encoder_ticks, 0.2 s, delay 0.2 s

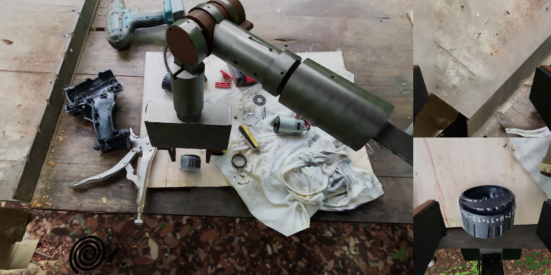R joints -33 102 45 -36 39 92 52, 423 -2 65, -15 2 -99, -8 -100 -1, 66. L joints -115 -108 74 -120 24 121 -26, 459 443 165, 28 0 -96, 62 -77 18, 72. Camera 226 -21 599, 40 -3 -91, -4 -100 2
1674,3207,2558,1637,2497,3093,2634,66,745,824,2896,685,2324,3422,1756,72

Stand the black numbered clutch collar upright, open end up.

1664,3220,2553,1674,2484,3055,2599,59,745,824,2896,685,2324,3422,1756,72
